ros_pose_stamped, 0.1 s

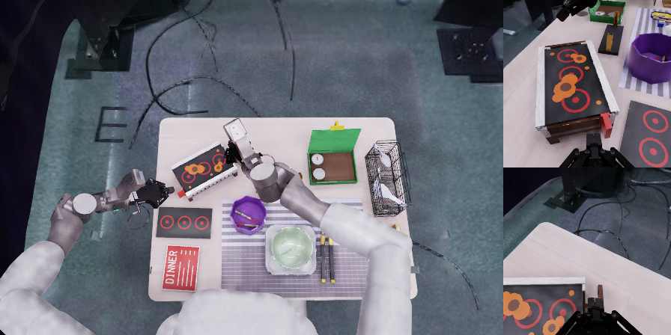R 572 29 127, 66 39 -64, 50 -86 -1, 0. L 451 213 68, 31 -83 -47, -94 -35 0, 0. Camera 74 -17 1281, 35 -1 -94, -1 -100 1
right_pose: {position: {x: 0.5717, y: 0.0293, z: 0.1268}, orientation: {x: -0.874, y: -0.234, z: -0.410, w: 0.113}}
right_gripper: {position: 0.0000}
left_pose: {position: {x: 0.4506, y: 0.2127, z: 0.0685}, orientation: {x: 0.702, y: -0.491, z: 0.425, w: 0.294}}
left_gripper: {position: 0.0000}

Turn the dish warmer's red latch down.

right_pose: {position: {x: 0.5717, y: 0.0291, z: 0.1266}, orientation: {x: -0.874, y: -0.234, z: -0.410, w: 0.113}}
left_pose: {position: {x: 0.4483, y: 0.1991, z: 0.0672}, orientation: {x: 0.702, y: -0.491, z: 0.425, w: 0.294}}
